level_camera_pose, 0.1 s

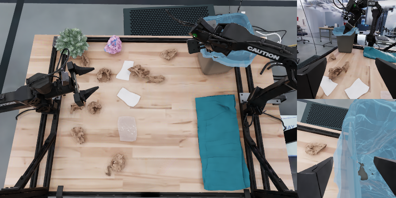R 249 815 534, 2 81 59, 98 -14 16, 68. L -212 821 366, 95 0 30, 30 -5 -95, 80. Camera 1019, 1 95 32, 100 -1 0
R562704383502581559598486516068 L447705341595500530530495405080

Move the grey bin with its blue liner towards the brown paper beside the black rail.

R562704383503581559598486516025
